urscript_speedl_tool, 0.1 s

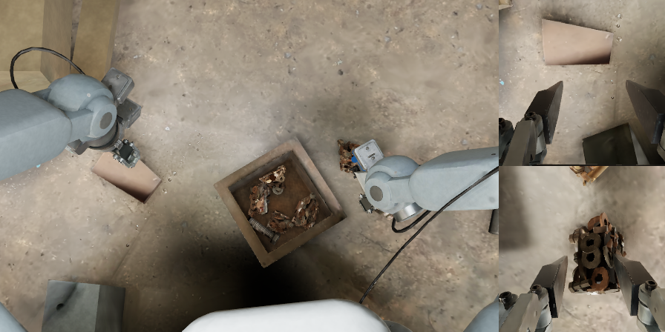R 267 1388 236, 10 99 8, 87 -13 47, 41. L -243 1236 292, 0 100 -1, 86 -1 -52, 56. Camera 1450, 0 98 21, 100 0 0

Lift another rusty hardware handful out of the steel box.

speedl(in_tool([0.000, -0.005, 0.020, 0.00, 0.00, 0.00]), a=5) # right
rq_move(255) # right
speedl(in_tool([0.000, 0.000, 0.000, 0.00, 0.00, 0.00]), a=5) # left
rq_move(116) # left
